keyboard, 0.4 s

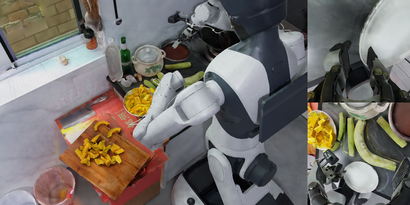R 136 1061 1175, -47 88 5, 57 26 78, 121. L 173 1282 943, 32 93 18, 81 -37 45, 25. Camera 1326, 0 80 60, 100 0 0

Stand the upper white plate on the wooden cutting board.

L> d2 f9 w2 x4
